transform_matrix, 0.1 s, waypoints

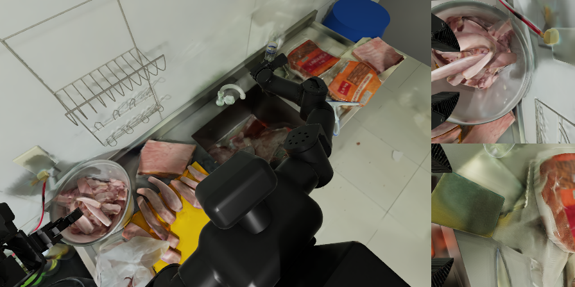R 430 -715 57, -1 -57 -82, -96 24 -16, 105. L 404 364 303, 45 -36 -82, -27 -93 26, 56. Camera 7 115 1033, 33 -31 -89, -69 -72 0
right matrix: -0.288 -0.958 -0.009 0.430 -0.789 0.242 -0.565 -0.715 0.543 -0.156 -0.825 0.057; gripper: 0.105
left matrix: 0.854 -0.269 0.445 0.404 -0.104 -0.927 -0.360 0.364 0.510 0.261 -0.820 0.303; gripper: 0.056

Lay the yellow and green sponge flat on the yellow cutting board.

right matrix: -0.365 -0.931 -0.018 0.432 -0.784 0.318 -0.533 -0.709 0.501 -0.181 -0.846 0.058
left matrix: 0.850 -0.270 0.452 0.404 -0.103 -0.927 -0.361 0.364 0.517 0.260 -0.816 0.303; gripper: 0.057
